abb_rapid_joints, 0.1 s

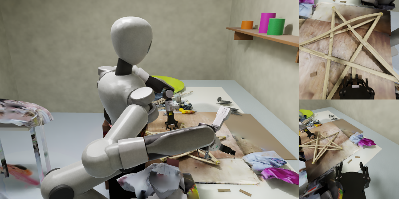R joints -70 31 82 -126 49 34 54, 254 -437 276, 75 31 -58, 38 -93 -1, 69. L joints -87 38 124 -66 -41 -6 -55, 442 187 28, -11 -44 -89, -97 24 0, 15. Camera -434 -1036 818, 46 82 -35, 87 -49 0
T_ROB_R: MoveAbsJ [-70.4,30.9,81.6,-126.2,49.2,34.0,54.4], vmax, fine, tool0;
T_ROB_R: g_MoveTo 69.4;
T_ROB_L: MoveAbsJ [-87.0,37.7,124.3,-65.6,-40.7,-6.4,-54.9], vmax, fine, tool0;
T_ROB_L: g_MoveTo 14.6;

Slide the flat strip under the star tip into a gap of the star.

T_ROB_L: MoveAbsJ [-87.1,37.1,124.1,-67.4,-40.8,-4.9,-53.7], vmax, fine, tool0;
T_ROB_L: g_MoveTo 8.0;
